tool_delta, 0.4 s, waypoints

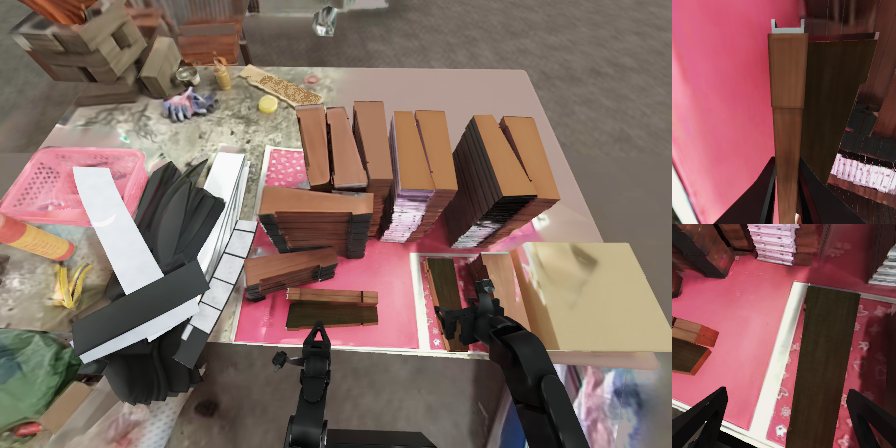R 282 665 100, -26 78 57, 96 14 23, 90. L -50 770 61, 2 45 89, 2 -89 45, 16. Base. Camera 806, -1 90 43, 100 1 0

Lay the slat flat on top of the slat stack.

R508446466541509482506 L477548446500490513484 B500500500
